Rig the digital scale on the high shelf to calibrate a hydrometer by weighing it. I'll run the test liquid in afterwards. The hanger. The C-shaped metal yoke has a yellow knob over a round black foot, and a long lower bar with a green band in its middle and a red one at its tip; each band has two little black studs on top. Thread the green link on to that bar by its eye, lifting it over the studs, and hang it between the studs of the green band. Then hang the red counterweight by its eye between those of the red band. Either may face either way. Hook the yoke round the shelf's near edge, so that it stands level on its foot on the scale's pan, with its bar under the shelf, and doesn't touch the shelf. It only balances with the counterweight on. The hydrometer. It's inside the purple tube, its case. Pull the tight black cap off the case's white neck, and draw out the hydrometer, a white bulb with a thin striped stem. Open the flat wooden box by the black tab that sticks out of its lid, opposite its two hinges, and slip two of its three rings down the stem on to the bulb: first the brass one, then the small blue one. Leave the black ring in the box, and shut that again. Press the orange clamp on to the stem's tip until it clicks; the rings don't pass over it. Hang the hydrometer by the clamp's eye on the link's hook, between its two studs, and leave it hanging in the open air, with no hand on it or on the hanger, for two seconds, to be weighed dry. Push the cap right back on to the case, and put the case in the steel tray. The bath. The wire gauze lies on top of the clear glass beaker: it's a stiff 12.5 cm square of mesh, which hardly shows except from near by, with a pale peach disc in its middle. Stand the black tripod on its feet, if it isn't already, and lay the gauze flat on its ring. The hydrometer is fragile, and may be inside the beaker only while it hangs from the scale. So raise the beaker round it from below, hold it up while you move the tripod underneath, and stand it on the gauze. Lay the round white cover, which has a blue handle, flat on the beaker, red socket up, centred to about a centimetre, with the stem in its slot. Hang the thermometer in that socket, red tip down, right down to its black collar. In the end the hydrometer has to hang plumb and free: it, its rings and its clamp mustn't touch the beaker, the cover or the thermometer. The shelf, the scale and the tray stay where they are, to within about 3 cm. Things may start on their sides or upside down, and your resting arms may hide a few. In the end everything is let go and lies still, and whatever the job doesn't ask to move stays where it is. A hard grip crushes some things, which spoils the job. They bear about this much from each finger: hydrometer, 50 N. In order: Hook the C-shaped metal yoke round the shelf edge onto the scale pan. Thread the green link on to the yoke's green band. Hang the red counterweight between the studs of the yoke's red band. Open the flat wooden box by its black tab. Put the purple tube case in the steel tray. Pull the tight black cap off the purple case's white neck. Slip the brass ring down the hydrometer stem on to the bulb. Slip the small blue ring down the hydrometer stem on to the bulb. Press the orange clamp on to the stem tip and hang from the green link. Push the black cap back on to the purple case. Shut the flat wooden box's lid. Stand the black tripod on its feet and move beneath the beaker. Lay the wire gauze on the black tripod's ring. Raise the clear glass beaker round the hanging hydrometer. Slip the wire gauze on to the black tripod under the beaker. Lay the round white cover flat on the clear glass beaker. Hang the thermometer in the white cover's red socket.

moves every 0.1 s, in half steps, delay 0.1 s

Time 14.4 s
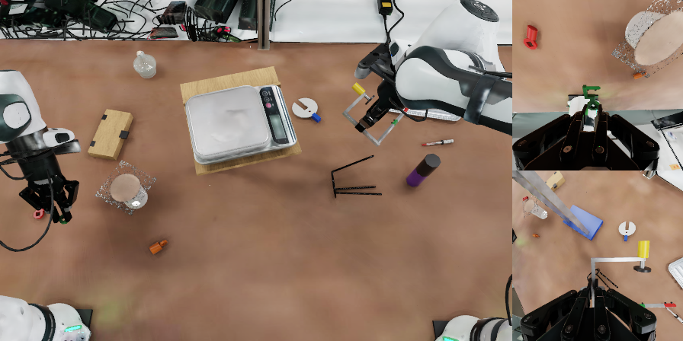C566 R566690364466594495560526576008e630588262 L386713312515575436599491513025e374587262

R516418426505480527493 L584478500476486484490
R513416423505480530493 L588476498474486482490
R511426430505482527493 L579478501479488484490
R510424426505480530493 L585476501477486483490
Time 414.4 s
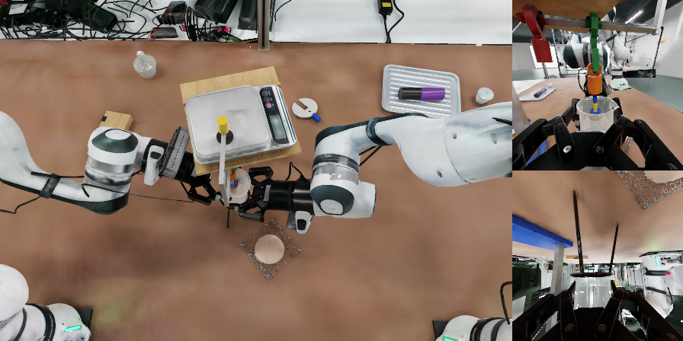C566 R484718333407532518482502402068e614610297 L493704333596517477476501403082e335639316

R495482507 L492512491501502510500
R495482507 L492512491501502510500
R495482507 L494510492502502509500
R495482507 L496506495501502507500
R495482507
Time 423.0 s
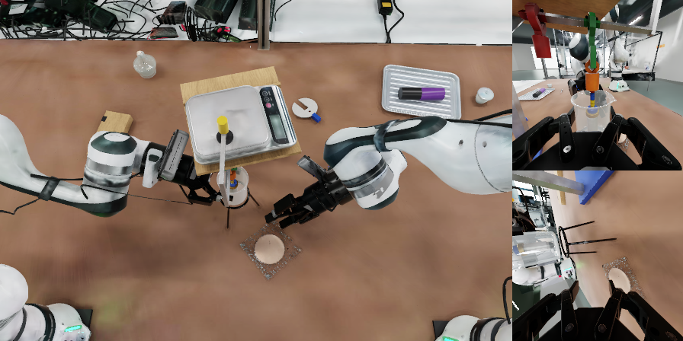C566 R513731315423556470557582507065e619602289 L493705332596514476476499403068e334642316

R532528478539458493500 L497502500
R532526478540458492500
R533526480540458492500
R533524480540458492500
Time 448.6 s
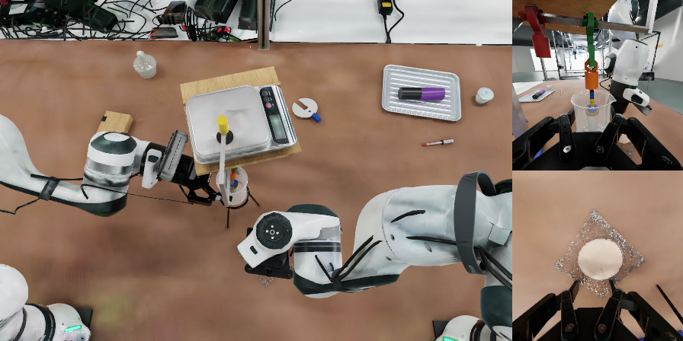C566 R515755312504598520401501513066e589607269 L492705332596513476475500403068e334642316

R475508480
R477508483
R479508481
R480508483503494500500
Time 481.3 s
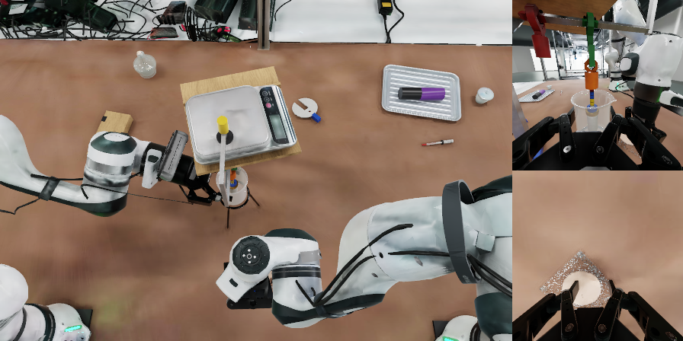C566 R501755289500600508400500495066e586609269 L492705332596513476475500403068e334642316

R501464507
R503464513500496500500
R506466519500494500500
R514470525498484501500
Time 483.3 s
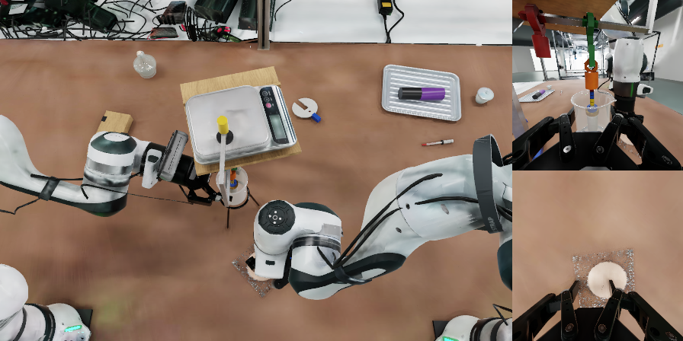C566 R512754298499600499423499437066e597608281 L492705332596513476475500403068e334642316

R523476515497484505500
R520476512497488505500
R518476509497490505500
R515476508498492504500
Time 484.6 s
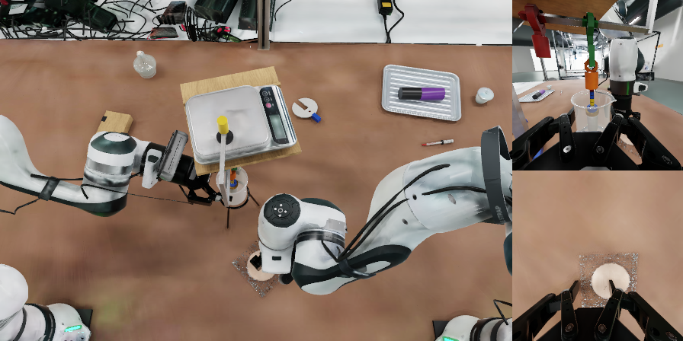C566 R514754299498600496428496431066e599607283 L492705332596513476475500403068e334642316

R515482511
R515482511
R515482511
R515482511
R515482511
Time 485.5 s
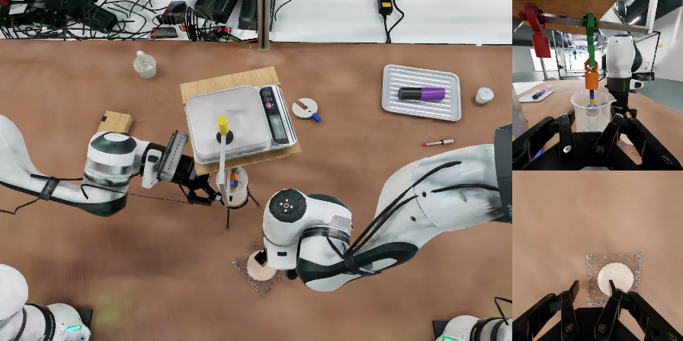C566 R516752301498600497429497430066e601606283 L492705332596513476475500403068e334642316

R495502494
R493502495
R492502497
R492502497
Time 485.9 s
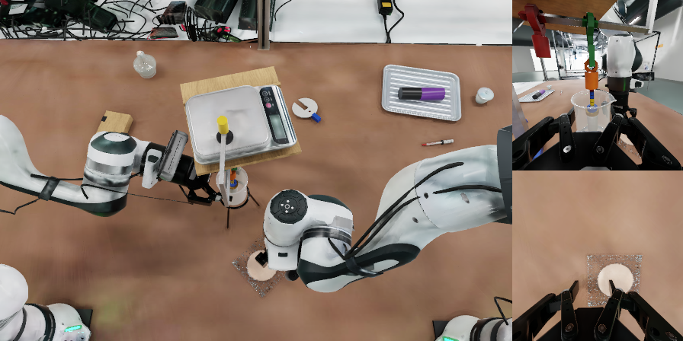C566 R516751301498600497429497429066e602605282 L492705332596513476475500403068e334642316

R492502497
R495502497
R495502497
R495502497
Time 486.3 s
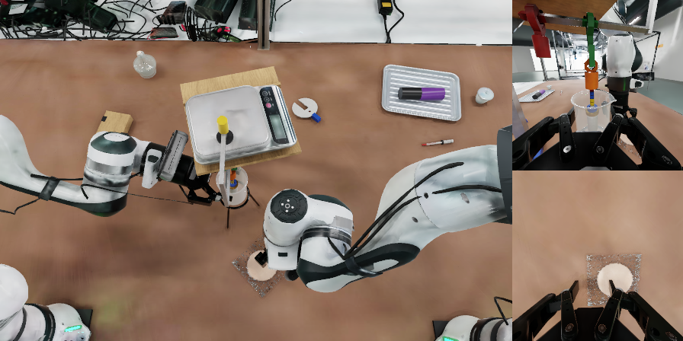C566 R516751301498600497429496430066e602605282 L492705332596513476475500403068e334642316

R495502497
R495502497
R496502498
R497502497
R497504497
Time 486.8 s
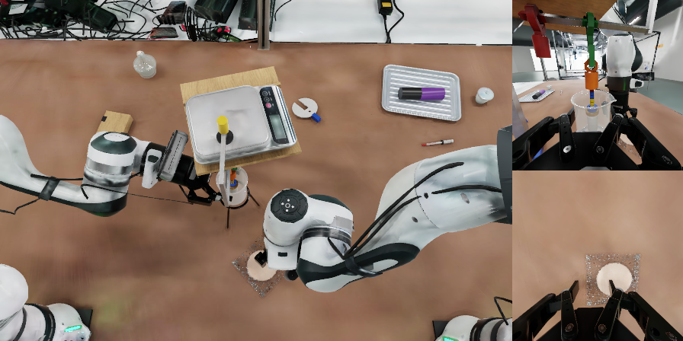C566 R516751301497600497429496430066e602605282 L492705332596513476475500403068e334642316

R497504497
R497504497
R499502498
R499502498
R497502500
R497502500
R497504500
R496504498
R496506498
R496508498
R496512498
R495514497
R495516497
R493518498
R494520500
R493524501
R493526501
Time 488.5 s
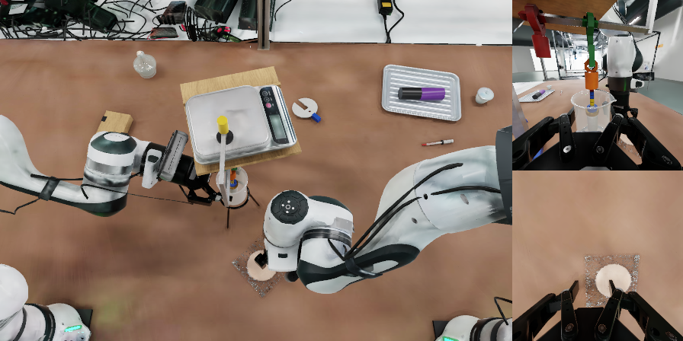C566 R516751300497600496429495430066e601605282 L492705332596513476475500403068e334642316

R494526502
R493526504
R493526504
R491524505
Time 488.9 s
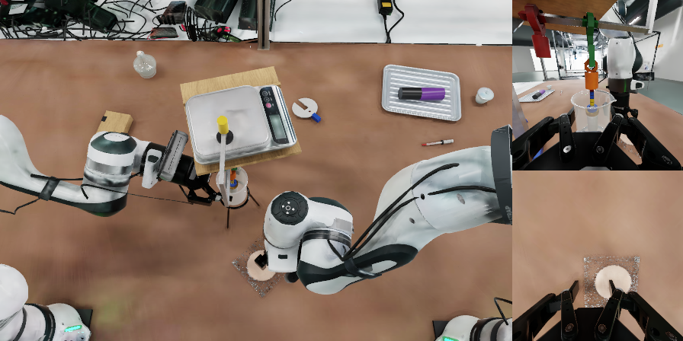C566 R516753299497600496429495430066e601606282 L492705332596513476475500403068e334642316

R491522505
R492520506
R491518508
R491516508
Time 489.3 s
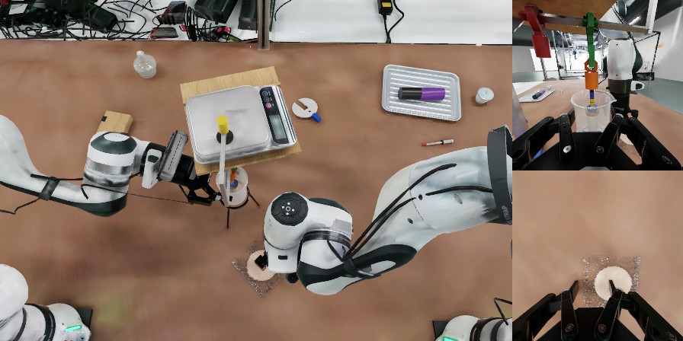C566 R516753299497600496429495430066e600606283 L492705332596513476475500403068e334642316

R491516508
R491516508
R491516508
R491516508
R491516508
R491512508
R491508508
R492502506
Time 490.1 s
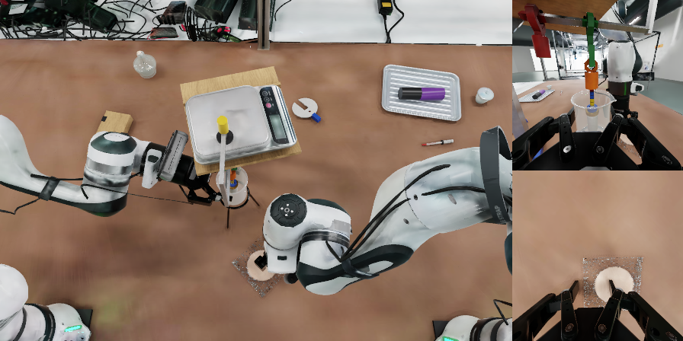C566 R515755299497600496429495429066e599607283 L492705332596513476475500403068e334642316

R497502505
hold
hold
hold
R498502501
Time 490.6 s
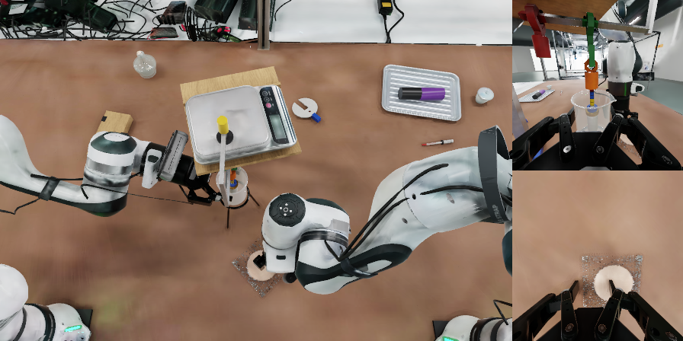C566 R515755300497600496429495430066e599607283 L492705332596513476475500403068e334642316

hold
R495502497
R492502494
R491502489
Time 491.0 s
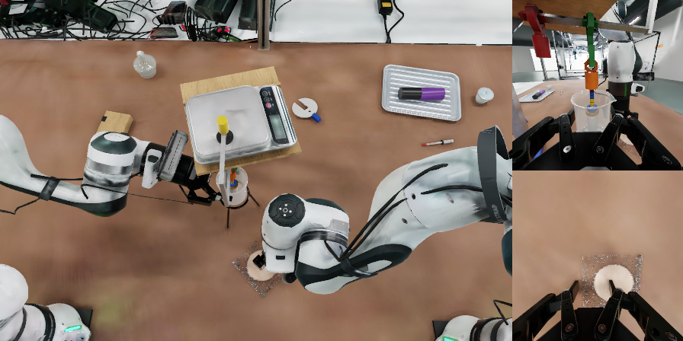C566 R515755300497600497429495430066e599608283 L492705332596513476475500403068e334642316

R490502488
R490502488
R490502488
R490502488
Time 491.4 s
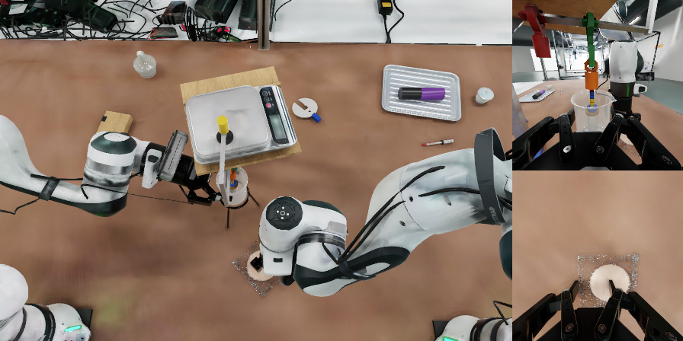C566 R513755299496600497429495430066e598608283 L492705332596513476475500403068e334642316

R490502488
R490502488
R491502487
R491502487
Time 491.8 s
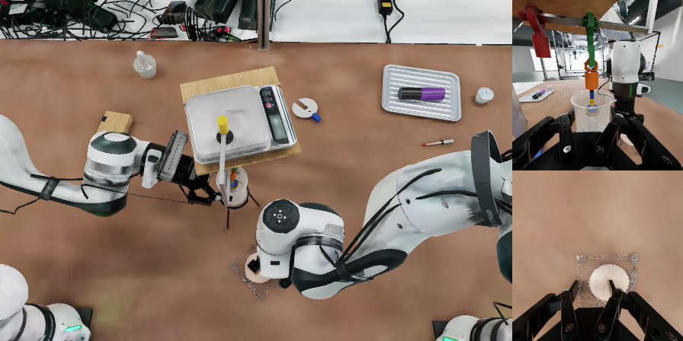C566 R511755297496600497429495430066e597608283 L492705332596513476475500403068e334642316

R491502487
R491502487
R491502487
R491502487
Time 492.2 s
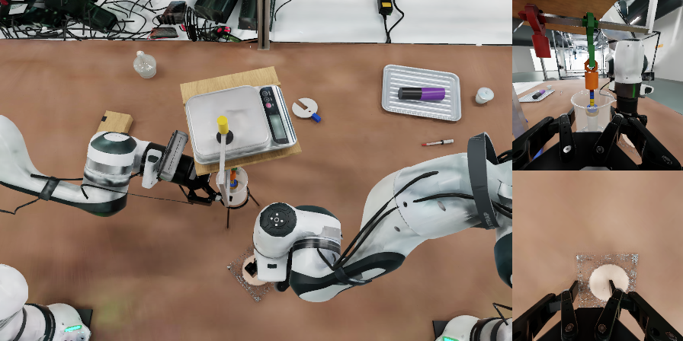C566 R509755295496600497429495430066e596609282 L492705332596513476475500403068e334642316

R491502487
R491502487
R491502487
R492502488
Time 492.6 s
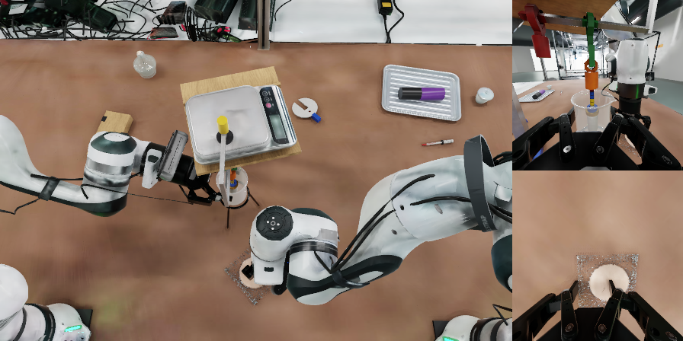C566 R507755293496600497429495430066e595609282 L492705332596513476475500403068e334642316

R492502488
R492502488
R491502487
R491502487
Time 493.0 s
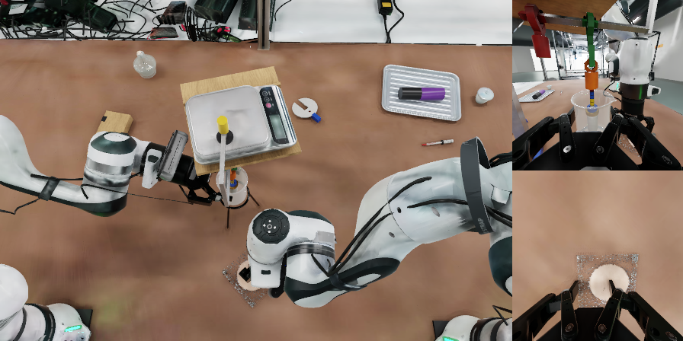C566 R506755292496600497429495430066e594610281 L492705332596513476475500403068e334642316

R491502487
R491502487
R491502487
R492502488
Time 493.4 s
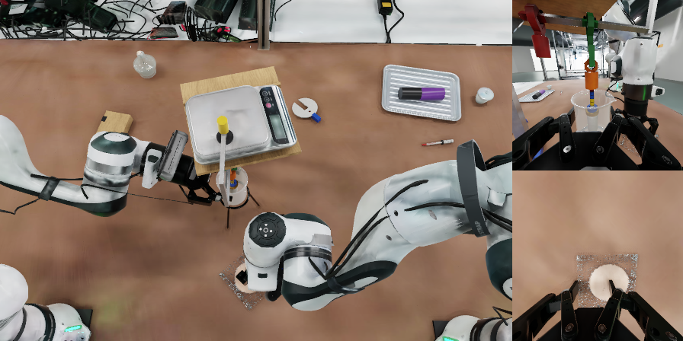C566 R504755290496600497429495430066e593610281 L492705332596513476475500403068e334642316

R492502488
R492502488
R492502488
R494502490
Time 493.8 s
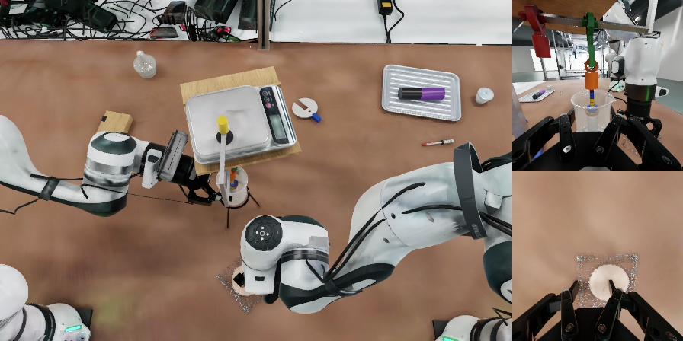C566 R502755288496600497429495430066e592611281 L492705332596513476475500403068e334642316

R496502493
R500502494
R502502496
R503502497
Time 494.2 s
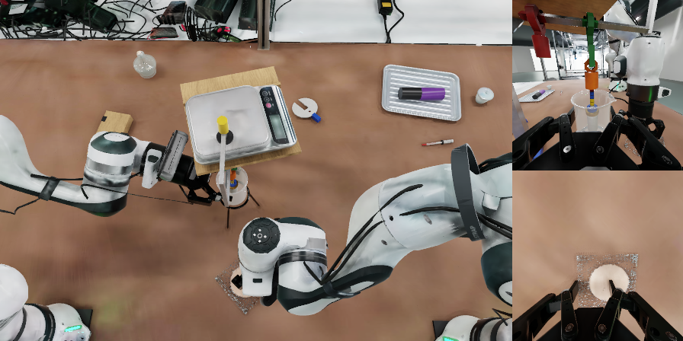C566 R502755288496600497429495430066e592611280 L492705332596513476475500403068e334642316

R503502497
R503502497
R503502497
R503502497
R503502497
R503502497
hold
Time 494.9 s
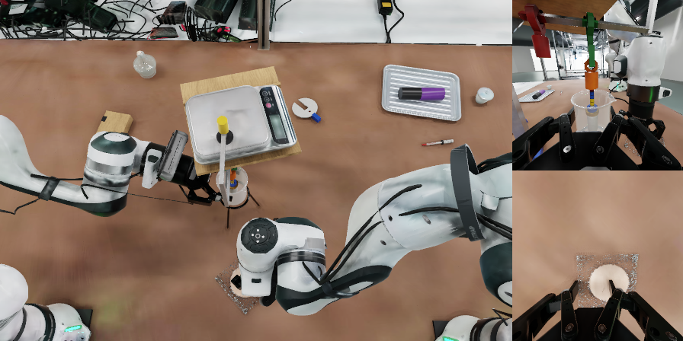C566 R502755288497600497429495430066e591611280 L492705332596513476475500403068e334642316

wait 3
R502500496
R500500494
R495500491
R491500487
R486500483
R482500482
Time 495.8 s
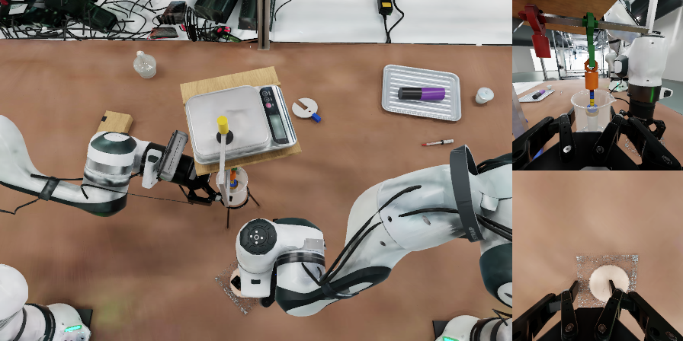C566 R502755287498600497429496430066e591611280 L492705332596513476475500403068e334642316

R477500480
R476500481
R474500482
R474500482
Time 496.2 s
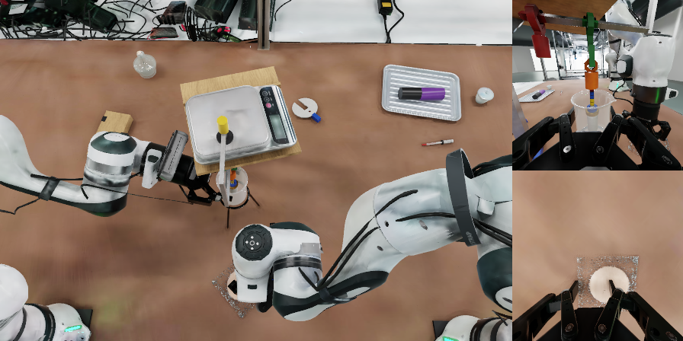C566 R500755284498600497429497430066e590612279 L492705332596513476475500403068e334642316

R473500484
R473500484
R473500484
R473500484
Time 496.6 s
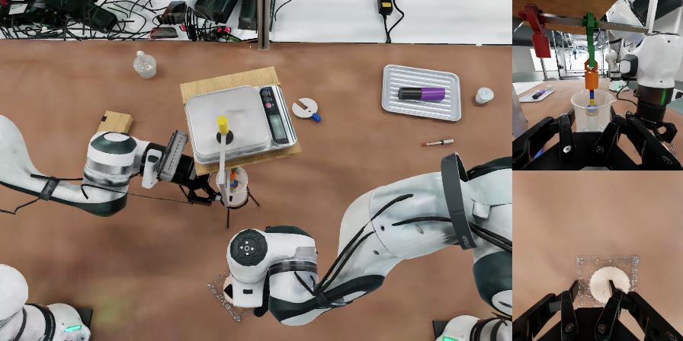C566 R498755282498600497429497430066e589612279 L492705332596513476475500403068e334642316

R473500484
R473500484
R473500484
R472500482
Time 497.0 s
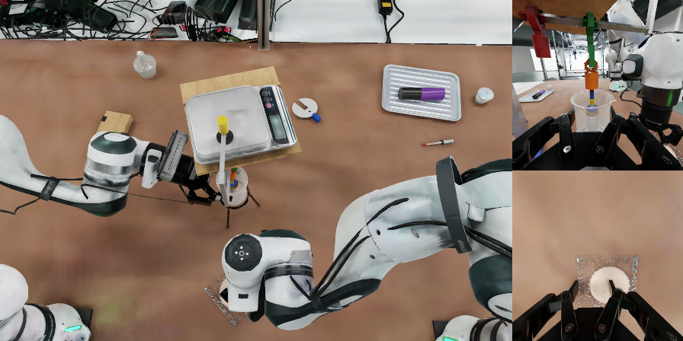C566 R496755280498600497429497430066e587613278 L492705332596513476475500403068e334642316

R472500482
R473500484
R473500484
R473500484
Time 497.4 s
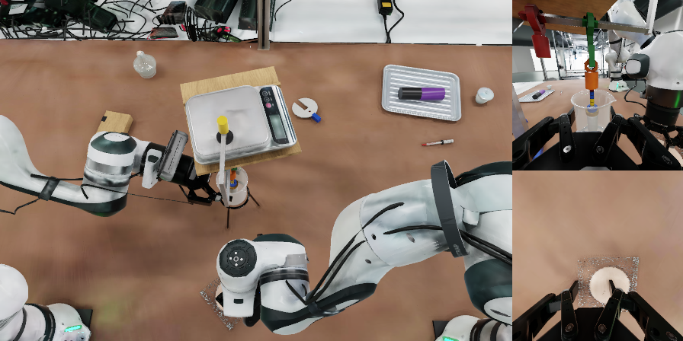C566 R493755277498600497429497430066e586614277 L492705332596513476475500403068e334642316

R473500484
R473500484
R473500484
R473500484
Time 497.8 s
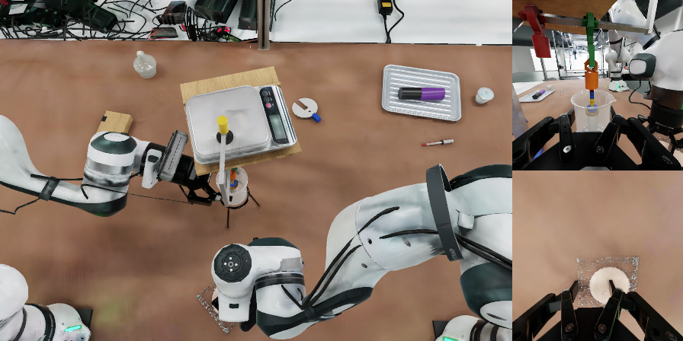C566 R491755275498600497429497430066e585615277 L492705332596513476475500403068e334642316

R471500485
R471500485
R471500485
R471500485
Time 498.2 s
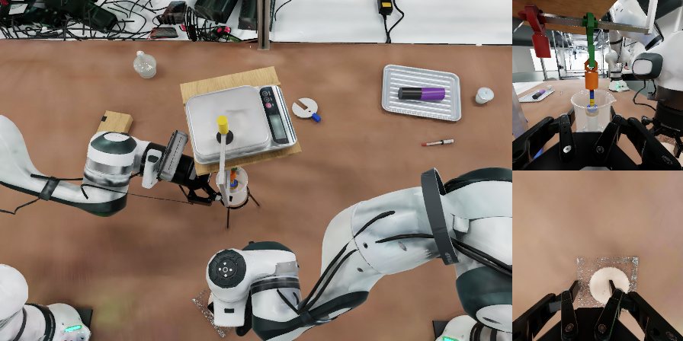C566 R488755272498600497429497430066e583616276 L492705332596513476475500403068e334642316

R471500485
R473500484
R477500488
R477500488
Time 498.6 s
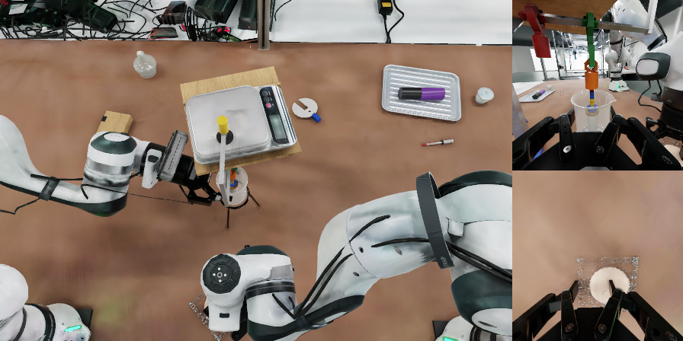C566 R486755270498600497429497430066e582617275 L492705332596513476475500403068e334642316

R478500490
R479500491
R481500493
R483500496
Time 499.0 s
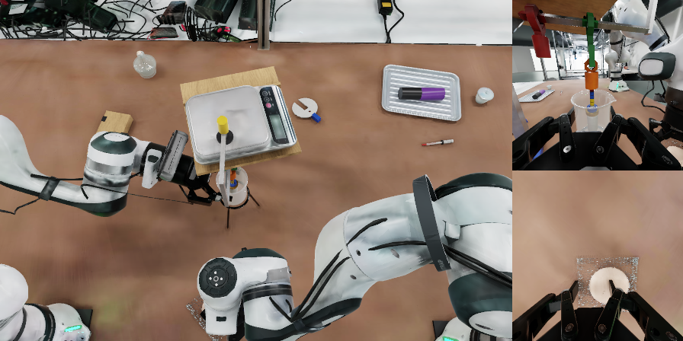C566 R484755268498600497429497430066e581618274 L492705332596513476475500403068e334642316

R485500497
R486500499
R487500500
R487500500
R489500499
R490500501
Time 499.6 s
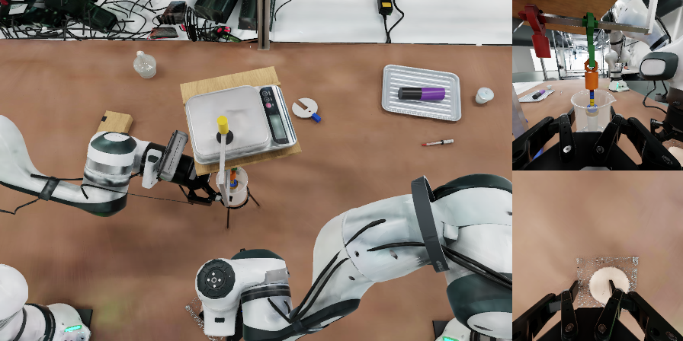C566 R484755268498600497429497430066e580618274 L492705332596513476475500403068e334642316

R492500499
R493500501
R494500502
R496500501
R496500501
R496500501
R496500501
R496500501
R496500501
R496500501
R496500501
hold
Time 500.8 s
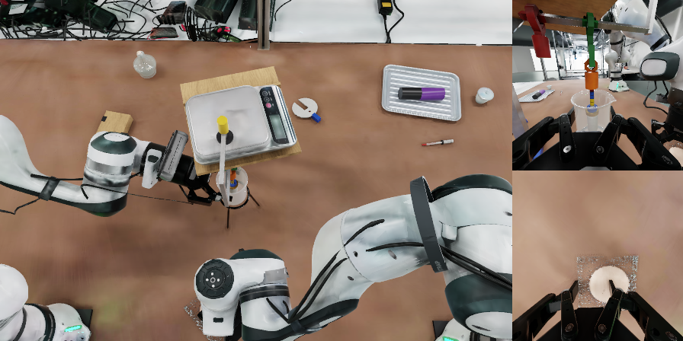C566 R483755268498600497429496430066e580619274 L492705332596513476475500403068e334642316

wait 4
R502498499
R503494500
R504486502
R505478503
R504474505499508498500
R502468506499516498500
R498468507499532498500
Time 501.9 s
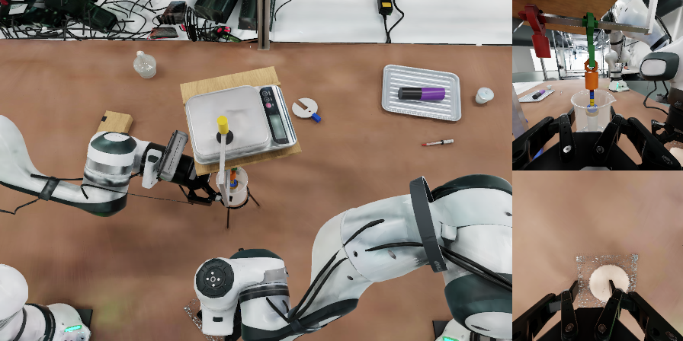C566 R482755268497600497428496431066e580619274 L492705332596513476475500403068e334642316

R495470504500542497500
R494472502500550494500
R492474499502554493500
R492474499502556493500
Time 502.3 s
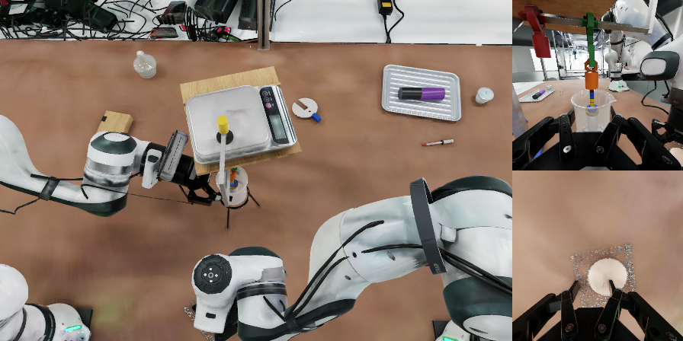C566 R480755269496600497416495446066e579619273 L492705332596513476475500403068e334642316

R492476499502556493500
R492478499499556493500
R492478499499556493500
R490480501499556493500
